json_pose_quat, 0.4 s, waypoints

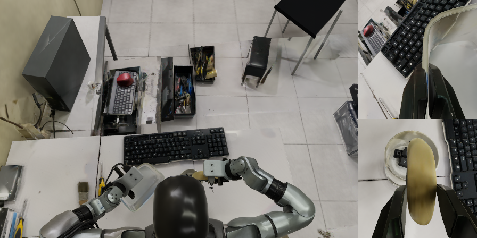R 213 -94 159, 9 58 -81, 100 -6 7, 31. L 246 168 130, 69 -34 -64, -67 -64 -38, 2. Camera -33 19 1085, 45 -2 -89, -5 -100 0
{"right": {"position": [0.213, -0.094, 0.159], "rotation": [0.190, -0.685, -0.658, -0.247], "gripper": 0.031}, "left": {"position": [0.246, 0.168, 0.130], "rotation": [0.010, -0.799, 0.426, -0.424], "gripper": 0.002}}

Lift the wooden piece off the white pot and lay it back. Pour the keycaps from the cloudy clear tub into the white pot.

{"right": {"position": [0.218, -0.074, 0.151], "rotation": [0.159, -0.671, -0.699, -0.188], "gripper": 0.000}, "left": {"position": [0.236, 0.181, 0.114], "rotation": [0.052, -0.867, 0.269, -0.417], "gripper": 0.000}}
